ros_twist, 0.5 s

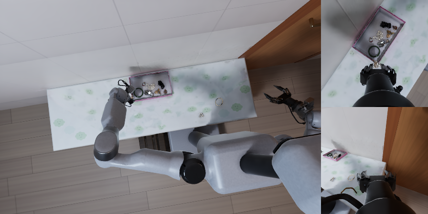R 288 -438 231, 71 33 -62, 40 -92 -3, 88. L 401 480 79, 6 -9 -99, -83 -56 0, 35. Camera 212 297 1284, 8 -2 -100, -17 -99 0

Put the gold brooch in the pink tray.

right_twist: {linear: {x: 0.000, y: 0.000, z: 0.000}, angular: {x: 0.00, y: 0.00, z: 0.00}}
right_gripper: {position: 0.088}
left_twist: {linear: {x: 0.047, y: -0.025, z: 0.000}, angular: {x: -0.04, y: -0.03, z: 0.05}}
left_gripper: {position: 0.031}
